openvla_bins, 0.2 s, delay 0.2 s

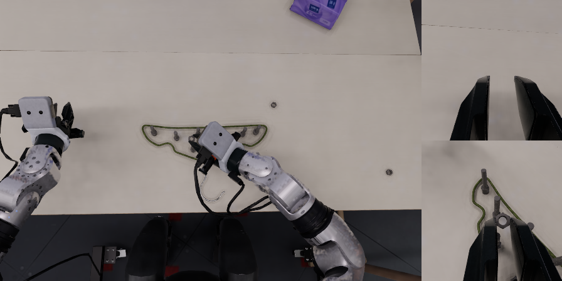R -33 0 663, -74 -33 58, 55 -80 24, 12. L -309 -69 650, -11 -72 68, 99 -8 7, 22. Camera 719, 5 -25 -97

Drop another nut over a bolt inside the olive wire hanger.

126 127 130 128 128 128 0 128 128 128 128 128 128 69
